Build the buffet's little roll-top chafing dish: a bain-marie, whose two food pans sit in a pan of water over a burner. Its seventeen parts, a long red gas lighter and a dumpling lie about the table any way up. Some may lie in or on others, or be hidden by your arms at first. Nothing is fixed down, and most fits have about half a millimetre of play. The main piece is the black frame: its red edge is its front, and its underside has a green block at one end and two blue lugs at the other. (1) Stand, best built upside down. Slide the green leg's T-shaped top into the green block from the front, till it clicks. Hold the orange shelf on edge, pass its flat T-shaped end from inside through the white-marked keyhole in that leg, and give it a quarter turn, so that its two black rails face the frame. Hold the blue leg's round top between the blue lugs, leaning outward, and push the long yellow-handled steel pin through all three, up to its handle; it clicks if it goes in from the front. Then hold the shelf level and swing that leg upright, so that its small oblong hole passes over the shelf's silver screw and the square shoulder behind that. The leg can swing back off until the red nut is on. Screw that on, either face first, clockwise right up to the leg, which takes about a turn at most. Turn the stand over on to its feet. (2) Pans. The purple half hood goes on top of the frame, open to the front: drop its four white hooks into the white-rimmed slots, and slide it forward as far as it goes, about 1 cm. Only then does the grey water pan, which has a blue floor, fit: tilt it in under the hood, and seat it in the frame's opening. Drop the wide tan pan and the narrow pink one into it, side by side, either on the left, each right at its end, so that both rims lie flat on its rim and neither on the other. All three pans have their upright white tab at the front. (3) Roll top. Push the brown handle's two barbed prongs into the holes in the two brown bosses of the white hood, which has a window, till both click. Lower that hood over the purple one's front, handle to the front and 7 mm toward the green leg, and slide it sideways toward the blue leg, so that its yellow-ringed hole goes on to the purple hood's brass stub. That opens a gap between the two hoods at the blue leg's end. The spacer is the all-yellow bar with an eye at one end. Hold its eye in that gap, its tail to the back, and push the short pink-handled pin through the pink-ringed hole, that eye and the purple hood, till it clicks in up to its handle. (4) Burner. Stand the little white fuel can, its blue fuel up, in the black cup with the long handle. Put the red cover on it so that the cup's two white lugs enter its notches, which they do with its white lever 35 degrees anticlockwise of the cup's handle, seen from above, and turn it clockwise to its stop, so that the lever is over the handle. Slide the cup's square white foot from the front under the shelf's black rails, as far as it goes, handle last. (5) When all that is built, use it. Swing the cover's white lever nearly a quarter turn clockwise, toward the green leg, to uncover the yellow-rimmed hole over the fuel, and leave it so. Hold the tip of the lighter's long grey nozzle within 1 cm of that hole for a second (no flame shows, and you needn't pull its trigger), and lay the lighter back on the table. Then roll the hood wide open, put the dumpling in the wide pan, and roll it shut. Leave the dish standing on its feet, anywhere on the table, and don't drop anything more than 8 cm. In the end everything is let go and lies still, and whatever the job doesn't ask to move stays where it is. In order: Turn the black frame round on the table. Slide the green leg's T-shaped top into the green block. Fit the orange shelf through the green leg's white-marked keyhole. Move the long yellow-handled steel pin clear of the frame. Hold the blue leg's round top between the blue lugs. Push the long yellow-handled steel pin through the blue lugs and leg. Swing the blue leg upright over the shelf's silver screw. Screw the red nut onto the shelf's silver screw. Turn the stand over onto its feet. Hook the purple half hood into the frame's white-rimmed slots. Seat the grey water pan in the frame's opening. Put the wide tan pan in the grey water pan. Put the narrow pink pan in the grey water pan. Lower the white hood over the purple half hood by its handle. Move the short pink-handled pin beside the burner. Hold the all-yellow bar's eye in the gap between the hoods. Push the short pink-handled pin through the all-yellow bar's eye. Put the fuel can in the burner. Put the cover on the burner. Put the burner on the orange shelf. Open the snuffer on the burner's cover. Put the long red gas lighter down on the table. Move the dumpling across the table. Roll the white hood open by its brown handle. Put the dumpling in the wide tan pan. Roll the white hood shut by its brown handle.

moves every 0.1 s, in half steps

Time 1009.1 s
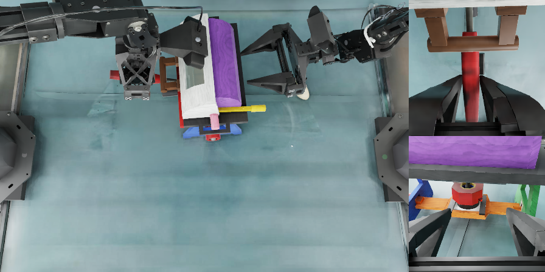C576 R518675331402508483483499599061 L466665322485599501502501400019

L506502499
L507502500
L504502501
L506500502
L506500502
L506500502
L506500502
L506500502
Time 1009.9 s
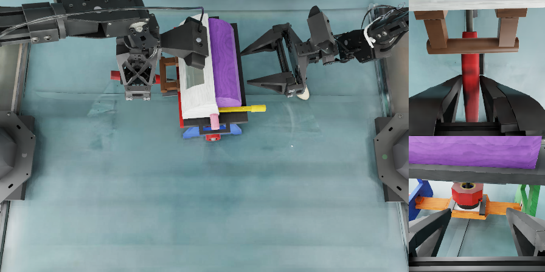C576 R518675331402508483483499599061 L467665322484599501502501400019

L504498501
hold
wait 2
L503500500
L506498499
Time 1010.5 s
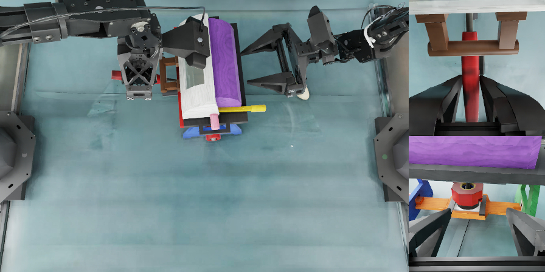C576 R518675331402508483483499599061 L467665322484599500502501400018

L507500500
L507498500
L504500501
hold
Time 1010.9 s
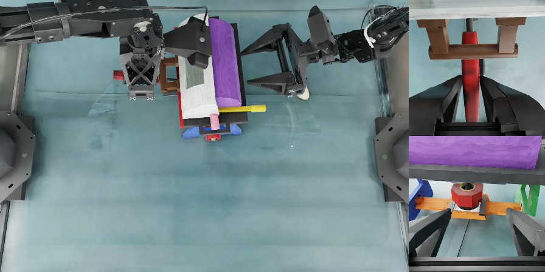C576 R518675331402508483483499599061 L468665322484599500502501400018

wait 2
L504498501
hold
L504498501
L504498501
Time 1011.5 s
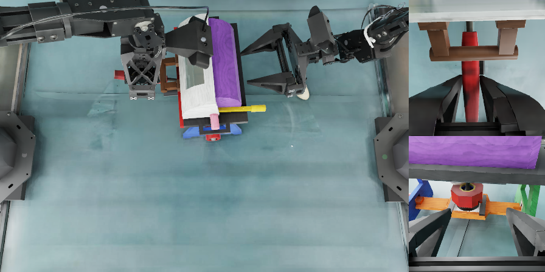C576 R518675331402508483483499599061 L468665322484599500502501400018

L504498501
L503498500
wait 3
L503492500501502498490
L503484500501500496490
L501484498
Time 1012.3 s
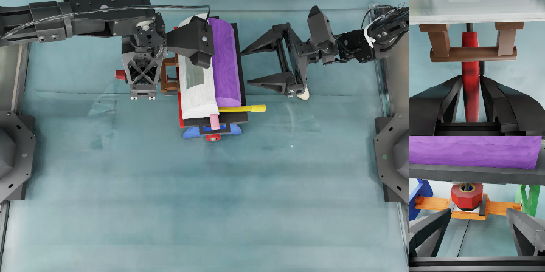C576 R518675331402508483483499599061 L469664322484599500502501400018

L500486500
L500486500
L499488502
L499486502
L500490500
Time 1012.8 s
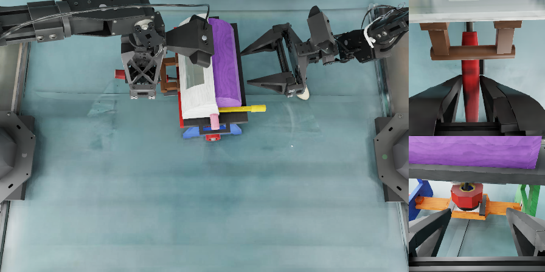C576 R518675331402508483483499599061 L469664322485599500502501400018

L500492500
L500492500
L500492500
L500492500
L499492502
L499492502
L500494500
L500496500
